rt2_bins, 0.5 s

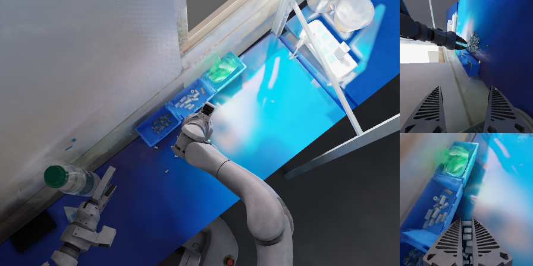R 609 69 21, 45 3 -89, -13 -99 -11, 24. L 281 255 150, 93 0 -37, -37 2 -93, 119. Camera 271 -54 1393, 20 8 -98, 38 -93 0

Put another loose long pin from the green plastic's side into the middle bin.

0 132 129 186 120 122 199 217 128 128 128 128 128 128 2
